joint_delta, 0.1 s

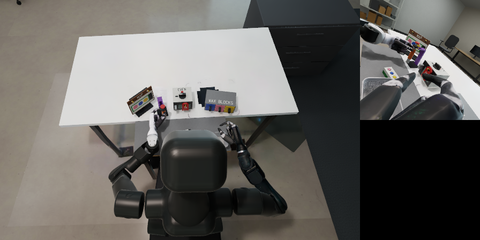R joints 0 -39 17 -34 11 9 -19, 378 -176 194, 47 88 -6, 79 -39 47, 10, tips 1 97 166, 0 132 176, -12 94 122, -29 102 125, -46 106 121. L joints -28 24 -43 -4 -42 12 54, 525 118 113, 61 -79 2, 79 61 -2, 22, tips -2 109 157, -2 157 162, 11 110 106, 31 106 108, 49 108 108. Camera -92 20 1174, 46 0 -89, -2 -100 -1

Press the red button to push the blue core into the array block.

R500500500500500500500498t500500500i500500500m500500500r500500500 L498503501502499500502478t500500500m500500500
